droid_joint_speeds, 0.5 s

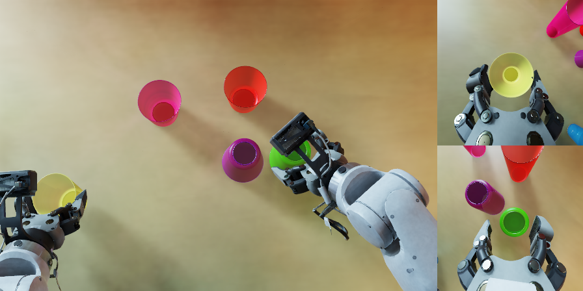R joints -76 -54 64 -103 -54 -10 50, 435 -147 75, 49 45 -75, 64 -77 -4, 84. L joints 104 -51 -76 -120 47 26 -35, 376 261 92, 69 -11 -71, 1 -99 16, 81. Camera 226 -5 1174, 21 -1 -98, -5 -100 0

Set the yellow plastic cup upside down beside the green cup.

[-0.17, -0.05, 0.51, -0.23, 0.89, 0.26, 0.26, 0.30, -0.15, -0.41, -0.17, 0.09, -0.72, -0.24, -0.08, 0.66]
